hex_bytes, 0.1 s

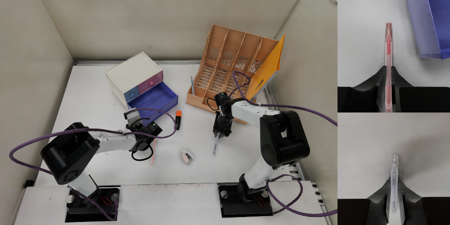R 245 841 385, 6 99 14, 95 -1 -31, 10. L -153 837 383, -36 64 68, 90 2 44, 10. Camera 856, 1 86 52, 100 -1 0

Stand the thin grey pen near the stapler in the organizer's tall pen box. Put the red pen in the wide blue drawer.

8ED7A46DD85492D7D8FF887D7666FE79B7E5888FEF
